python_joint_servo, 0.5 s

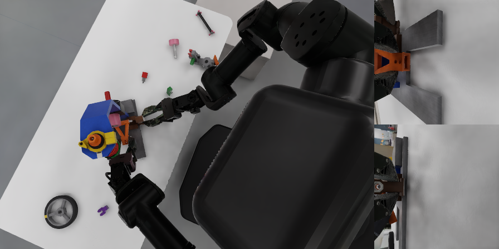R joints -23 -43 83 -80 135 18 18, 397 -91 31, 71 50 -50, -58 82 -1, 18. L joints -2 10 -23 -86 164 -25 37, 432 11 38, 43 -61 -67, 82 57 0, 30. Camera 161 16 958, 7 -16 -98, -93 -38 0
right.servo_j([-0.395, -0.742, 1.446, -1.392, 2.362, 0.315, 0.316])
right.gripper.move(0.018)
left.servo_j([-0.043, 0.172, -0.394, -1.506, 2.866, -0.443, 0.640])
left.gripper.move(0.030)

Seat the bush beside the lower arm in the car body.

right.gripper.move(0.000)
left.servo_j([-0.052, 0.175, -0.391, -1.499, 2.869, -0.443, 0.646])
left.gripper.move(0.000)
